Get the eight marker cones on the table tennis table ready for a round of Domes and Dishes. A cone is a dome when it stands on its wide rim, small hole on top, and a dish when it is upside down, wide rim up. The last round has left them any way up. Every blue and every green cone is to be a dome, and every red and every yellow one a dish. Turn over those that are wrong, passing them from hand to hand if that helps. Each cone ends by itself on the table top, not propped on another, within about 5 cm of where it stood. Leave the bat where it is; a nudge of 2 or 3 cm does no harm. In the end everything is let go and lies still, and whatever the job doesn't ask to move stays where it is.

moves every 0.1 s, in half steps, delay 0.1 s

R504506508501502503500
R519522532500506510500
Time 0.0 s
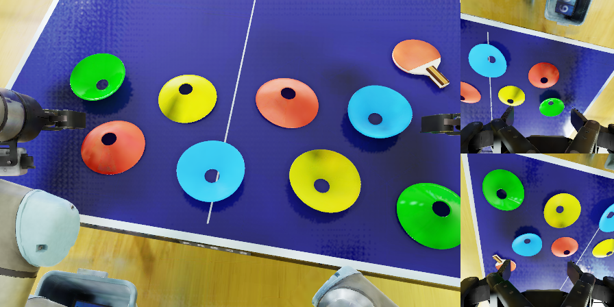C562 R592655347497588547400496500088 L410653349498588548400499498088

R540550566501512523500
R560580597501518534500
R574610616500524546500
R580634625500528553500
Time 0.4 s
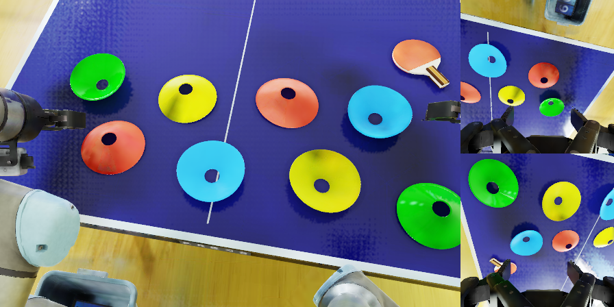C562 R599665359488587548402481508088 L410653349498588548400499498088

R582658621500532560500
R577674611499534562500
R568684595498536564500
R555684576496534563500
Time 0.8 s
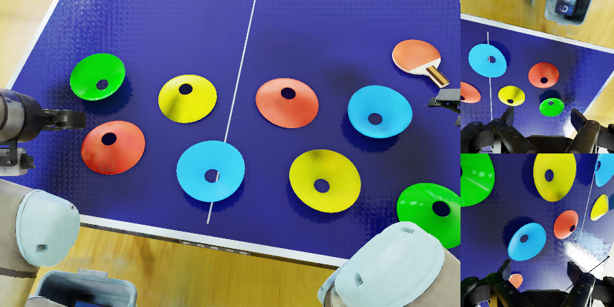C562 R613694380467578552419448526088 L410653349498588548400499498088

R542674555496534560500
R529656539497530554500
R519632525497526547500
R510600514498518535500
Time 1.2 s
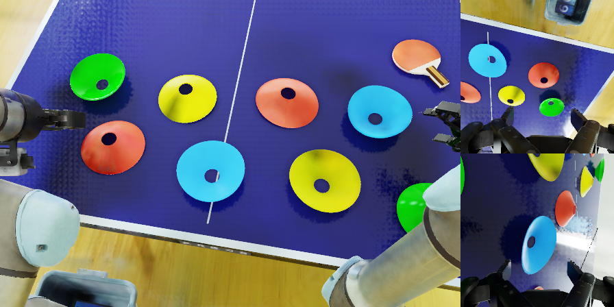C562 R620721390453566558446426540088 L410653349498588548400499498088

R504562508497512522500
R501528503499506509500
R502506501
R500500500
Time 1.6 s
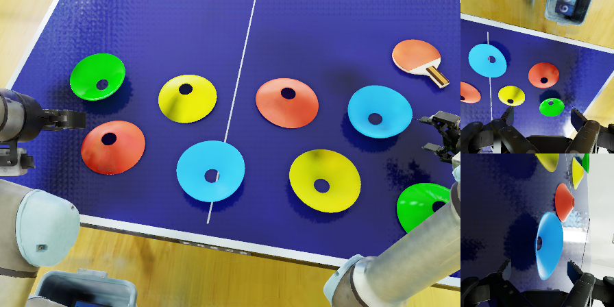C562 R621734392448559562463419545088 L410653349498588548400499498088

hold
hold
R495506507500500500460
R490512510500500500460
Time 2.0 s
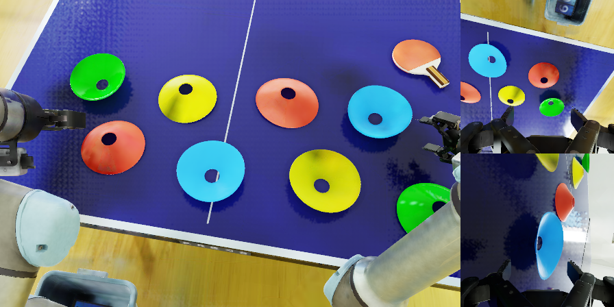C562 R621735392449559562463419545087 L410653349498588548400499498088

R485518514500500500460
R487518513500498500463
R485518514499498502478
R487518515499500502488
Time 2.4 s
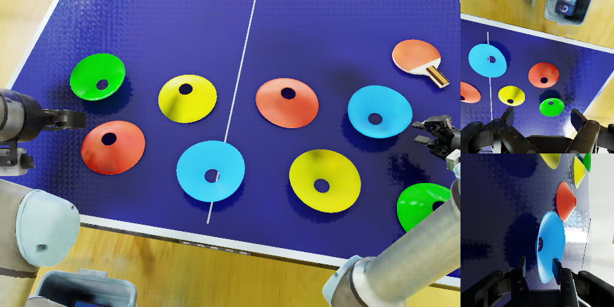C562 R619737394448559562462419545040 L410653349498588548400499498088

R486518517
R485520519
R483520518
R482520519
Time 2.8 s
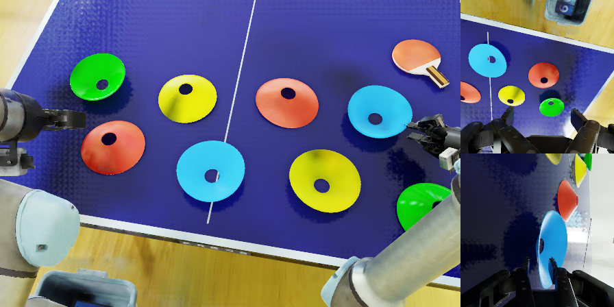C562 R617740397448559562463419546034 L410653349498588548400499498088

R485518519
R484518520
R487514515500500500467
R489510512500500500467
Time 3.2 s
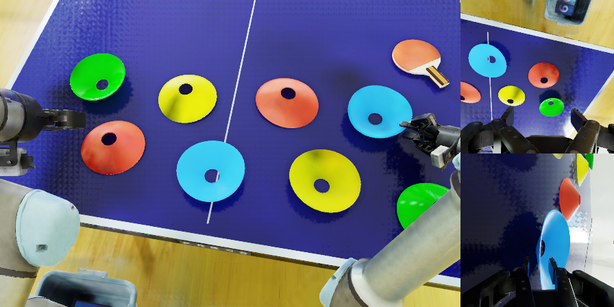C562 R614744400448559562463419546033 L410653349498588548400499498088

R497504505500500500468
R499502502500500500484
hold
hold
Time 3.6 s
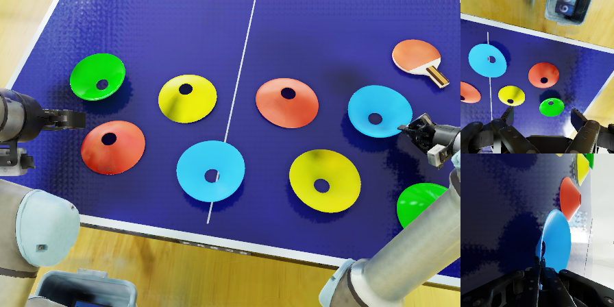C562 R613744401448559562463419546002 L410653349498588548400499498088

R500490500
R499478502
R498468503497500505498
R498466503493502510498
R495466504485502519498
R493468503480504523498
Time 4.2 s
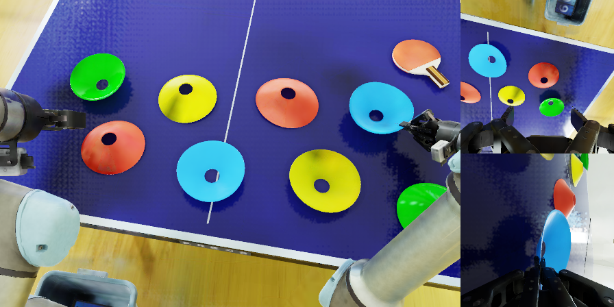C562 R613740402446559561467419549002 L410653349498588548400499498088

R494466505476504527498
R492468504476506527498
R493466507475506526498
R491468506474506524498
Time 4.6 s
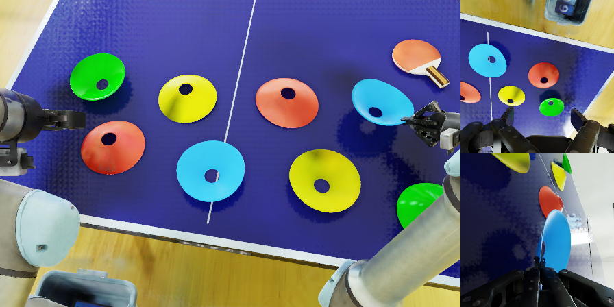C562 R611734402438557554482423561002 L410653349498588548400499498088

R491468506474504524498
R491468506474504524498
R491468506473504525498
R491472506471504524498
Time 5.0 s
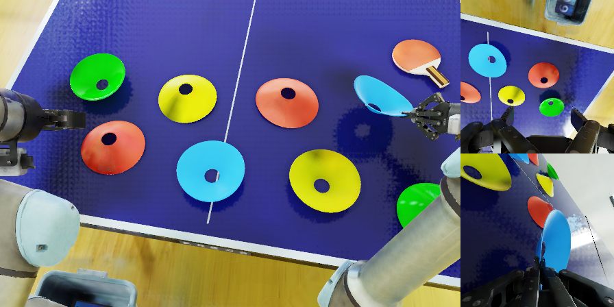C562 R610728403431555547495432573002 L410653349498588548400499498088

R489472505470504523498
R490472508471504521498
R488472507469504520498
R490472508469502520498
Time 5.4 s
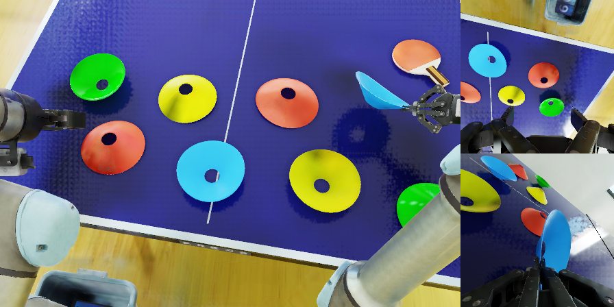C562 R608723404425553539505445583002 L410653349498588548400499498088

R488472507469502520498
R490472508469502520498
R488474507468502519498
R490472508466502518498
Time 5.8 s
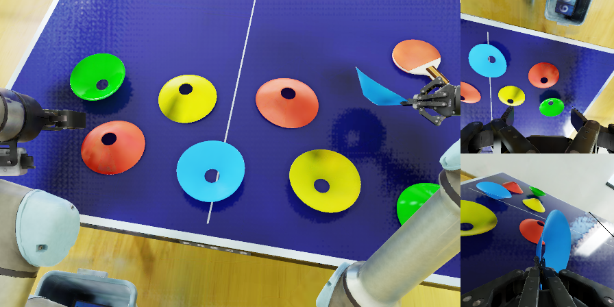C562 R607718405419550531512462592002 L410653349498588548400499498088

R488474507467502516498
R488472507467502516498
R487472508467500516498
R487472508465500515498
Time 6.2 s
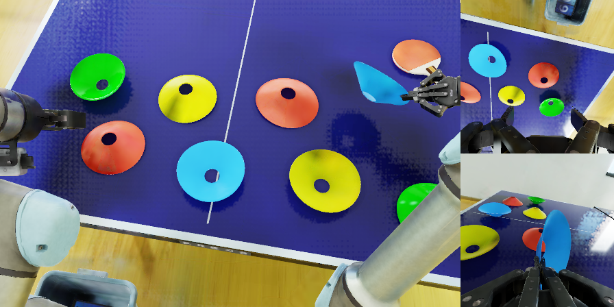C562 R604712407414546521517486598002 L410653349498588548400499498088

R487474508467500514498
R488474507465500512498
R490474508465500512498
R490472508465500512498
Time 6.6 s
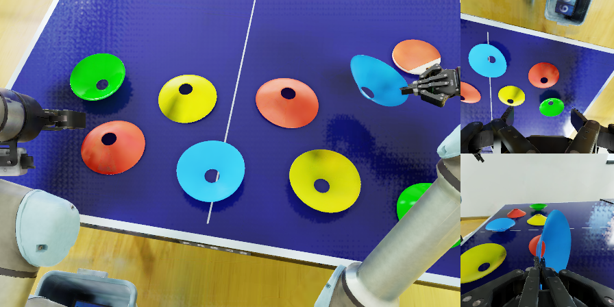C562 R602707408410541512517509598002 L410653349498588548400499498088

R488476507465500512498
R488478507463498511498
R491484506463498508498
R494486505463496508498
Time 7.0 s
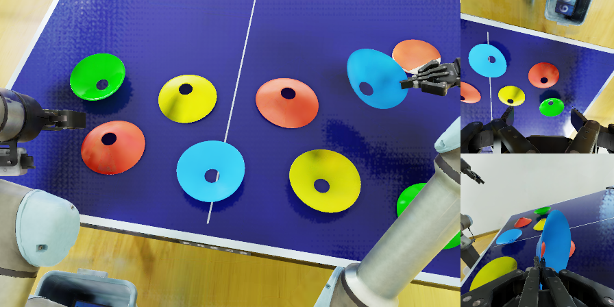C562 R601702409407536503515532594002 L410653349498588548400499498088

R496492502477498506498
R497498501491498503498
hold
hold
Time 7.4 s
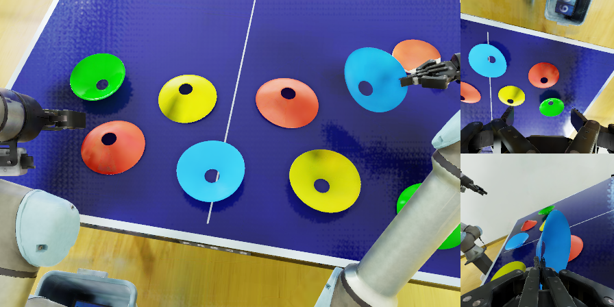C562 R600701410406533497513544589002 L410653349498588548400499498088

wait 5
L507500507500502500500
L526496530503510499500
L558494564504522501500
L592492599507534500500
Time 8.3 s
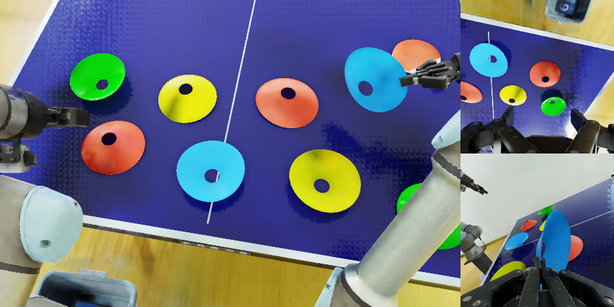C562 R600701410406533497513544589002 L413652352500588548400499502088

L627496626510542500500
L658500644513552499500
L689510653516558501500
L717522658521566502500
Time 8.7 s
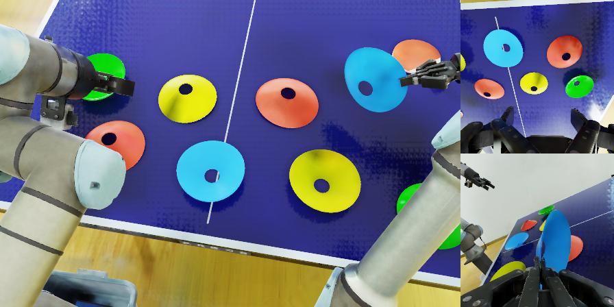C562 R600701410406533497513544589002 L432652371512585552403499524088

L741536650523568501500
L763552640526574501500
L774570619528574502500
L780586597532574500500
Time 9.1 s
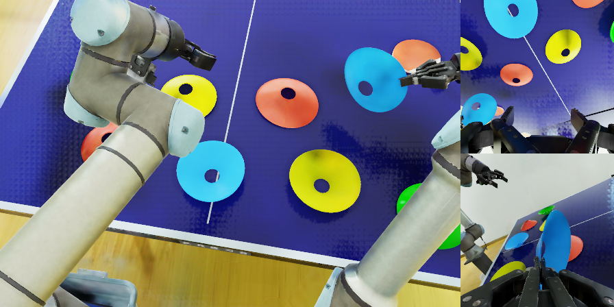C562 R600701410406533497513544589002 L480659401537576553425490566088

L778600568532572500500
L765610540534568499500
L749618515534564499500
L728620493534560496500
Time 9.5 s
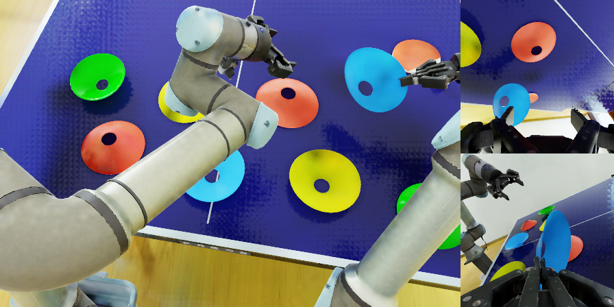C562 R600701410406533497513544589002 L529676413559566546460474588088

L700616477531554497500
L666606466527546496500
L631590464524536497500
L594568469517528497500
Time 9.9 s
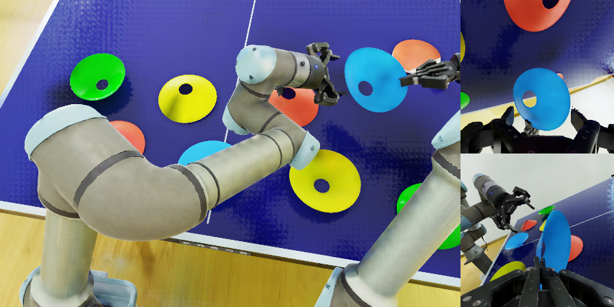C562 R600701410406533497513544589002 L563696409574556536489457590088

L558544479511516498500
L524520490506508499500
L507506497
hold
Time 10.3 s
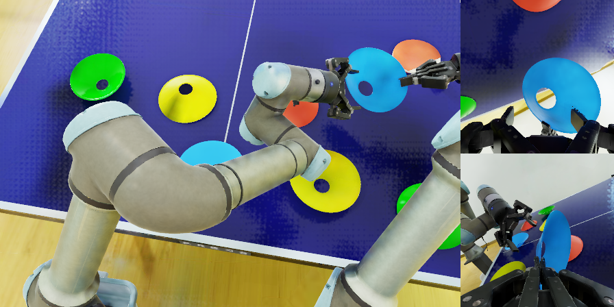C562 R600701410406533497513544589002 L573703405578553532497451587088

hold
hold
hold
L504508501497500501460
R500502500 L511512502497500501460
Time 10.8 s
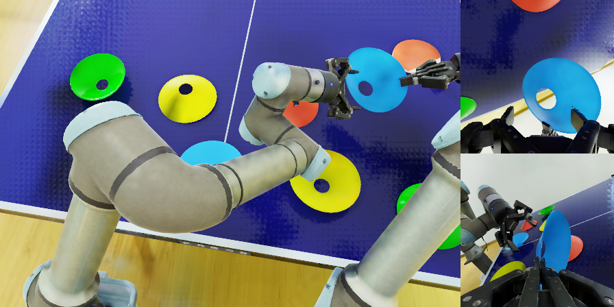C562 R600701410406533497513544589002 L573704405578553532497451587087

L514516505497500501460
L514514505497500501460
L514514505497502501467
L515514503497502501473
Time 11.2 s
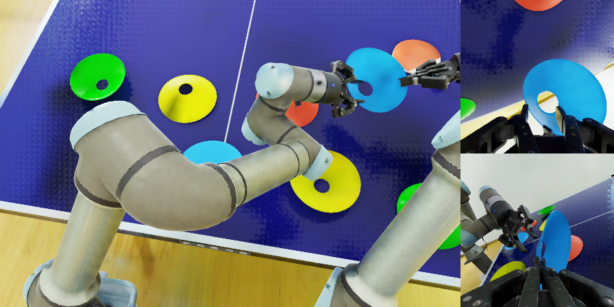C562 R600701410406533497513544589002 L575706406578554531497453588046

L515516503497502501486
L512516503
L515516503496500502500
L515516503
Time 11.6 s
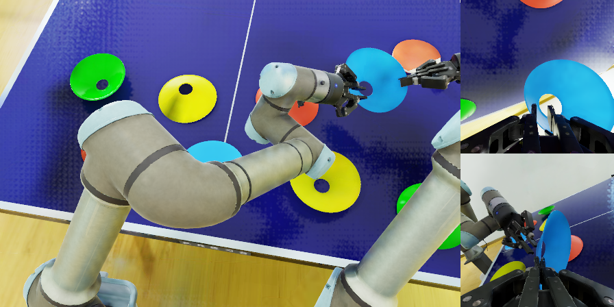C562 R600701410406533497513544589002 L577709407578555530498454589020

L515516503496500502500
L515516503
L518516505
L523516506
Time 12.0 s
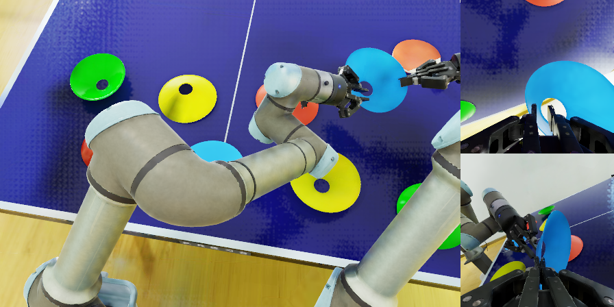C562 R600701410406533497513544589002 L580712408578556529499456590020

L523516509
L523514506
L518514505
L517512504
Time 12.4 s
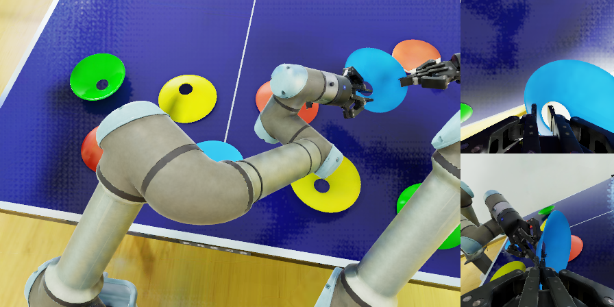C562 R600701410406533497513544589002 L583715409578556529499456590020

L512508503498502499480
L511506502498502499480
L504502501498500499481
L503500502500500500490
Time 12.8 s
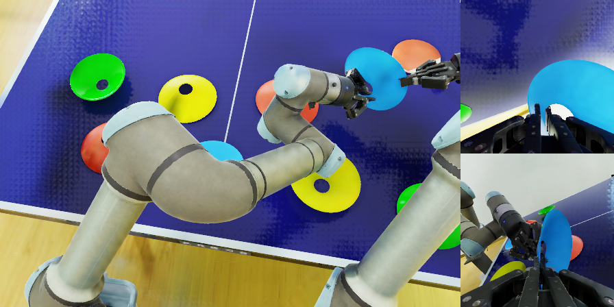C562 R600701410406533497513544589003 L585716409578556528499456590010

L503500499491512506491
L502500497480524511491
R500500500499500502528 L502500497482520509491
R500500500499500502528 L502500497492510504492
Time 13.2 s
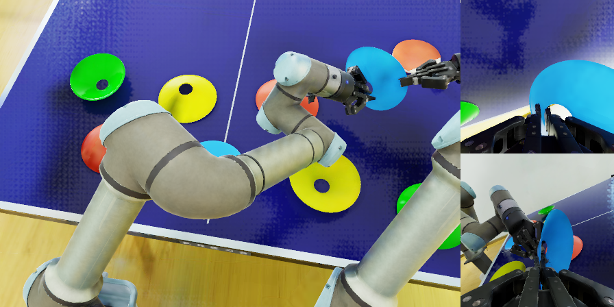C562 R600701410406533497513544589003 L585716410578560520506461592009

R502498501500500500527 L502500497
R504498501501500498515
R516494501
R526488501
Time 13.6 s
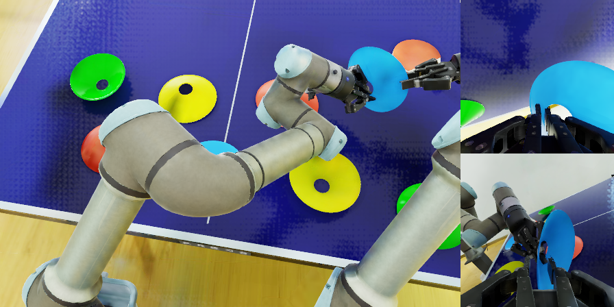C562 R600702410406533497513544589030 L586717409577562515511465593008

R535486502
R529492500
R526490501
R523488499
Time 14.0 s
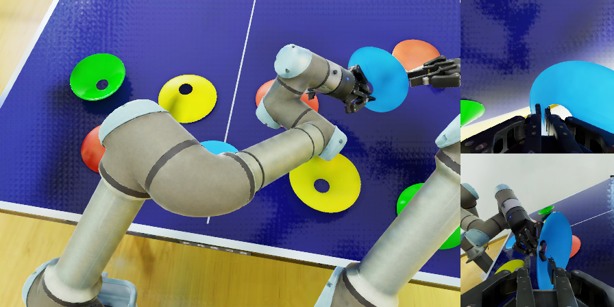C562 R605699410406534497513544589030 L586717409577562514511465593008

R524486500 L504500501488488499492
R524486500 L506502502478476500492
R524486500 L508504503470466499492
R524486500 L507504505471466500492
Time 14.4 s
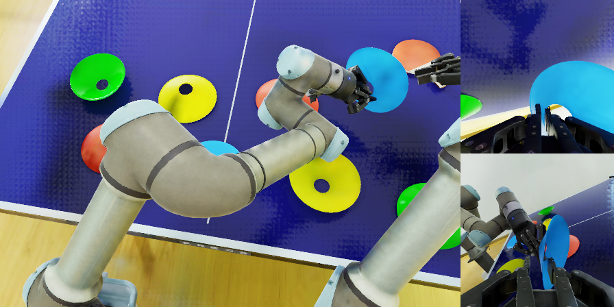C562 R609697410406534497513544589030 L586717410576563516502473596008

R524488500 L507506505471466497492
R526488501 L508506506472466498492
R517492500 L508504506473466496492
R508496498 L508506506472466498492
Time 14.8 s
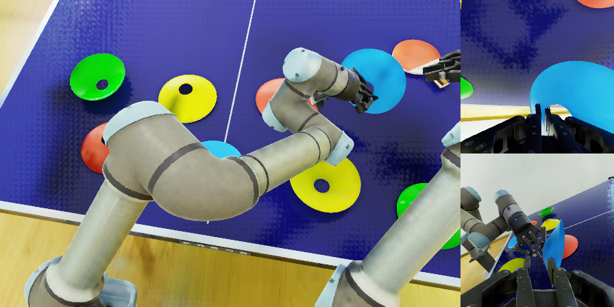C562 R613695410406534497513544589030 L587718410573565520483489598008

L508506506472466495492
L510506507472466495492
L510510507475466495492
L510512507473466496492
